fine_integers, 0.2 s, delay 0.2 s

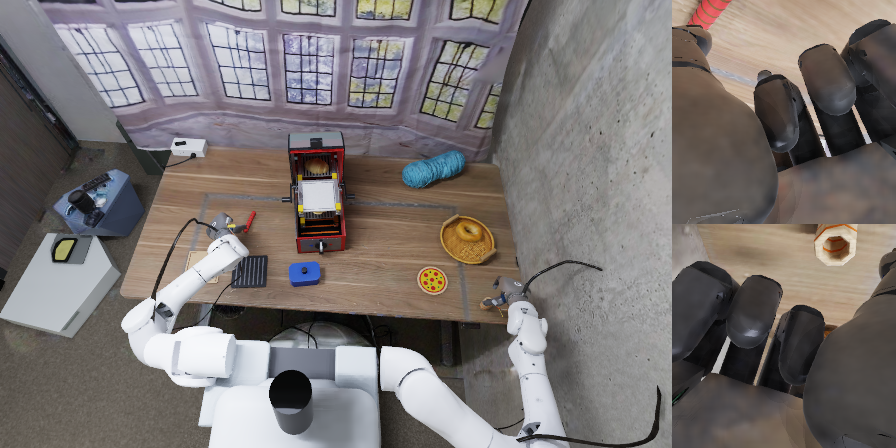R 333 -585 98, 2 7 -100, -79 61 3, 59, tips -51 -130 238, -49 -202 239, -15 -137 142, 7 -135 145, 23 -142 130. L 583 328 75, 41 -24 -88, 43 90 -5, 43, tips -40 138 232, -40 193 233, -12 139 145, 10 140 147, 28 145 133. Camera -161 -49 1350, 52 0 -86, 4 -100 2
33344,-58539,9809,-13554,27797,868,5906,-5140,-13049,23783,-4909,-20234,23870,-1455,-13669,14232,739,-13539,14500,2306,-14157,12972,58336,32795,7475,5646,25973,-2137,4334,-4004,13813,23216,-3960,19348,23338,-1226,13915,14472,1023,14033,14669,2834,14483,13332

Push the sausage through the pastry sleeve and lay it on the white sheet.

32370,-60114,8964,-13719,28094,307,6232,-5135,-13060,23782,-4904,-20220,23871,-1456,-13669,14232,738,-13541,14496,2306,-14157,12971,58436,33243,7165,5644,26204,-1661,4232,-4004,13812,23216,-3960,19349,23339,-1227,13917,14467,1023,14033,14668,2834,14484,13331
